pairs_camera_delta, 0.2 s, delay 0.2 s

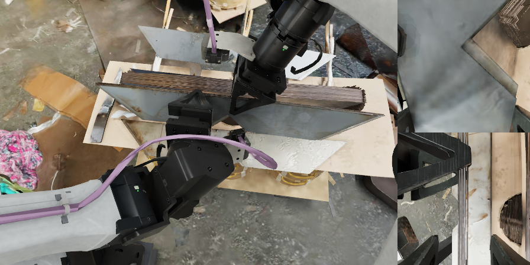R 65 -56 477, -42 59 69, 16 -70 69, 41. L -3 -34 501, 17 -69 70, -1 71 70, 75. Camera 559, -8 -38 -92

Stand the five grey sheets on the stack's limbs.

R: position x=-1 y=-1 z=+0 rotation rx=+0.1 ry=-0.5 rz=+0.7 grip=-41 | L: position x=+0 y=+0 z=+0 grip=-41
